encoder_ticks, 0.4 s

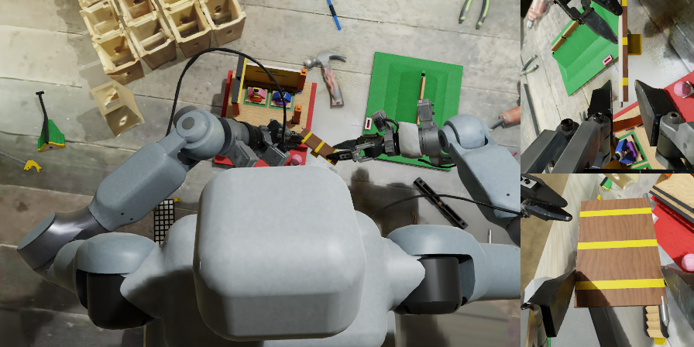R joints -65 33 -2 83 56 -31 -64, 281 -164 246, -1 92 -39, 48 -34 -81, 73. L joints 52 -55 16 -116 36 -2 58, 298 -80 291, 10 -70 -70, -63 50 -59, 20. Camera 13 18 1544, 17 -1 -99, -3 -100 0
1313,2427,2020,2998,2684,1696,1322,73,2640,1428,2230,724,2455,2024,2703,20

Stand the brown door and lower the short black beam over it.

1322,2419,2005,2998,2692,1702,1327,32,2640,1426,2233,728,2458,2024,2702,19
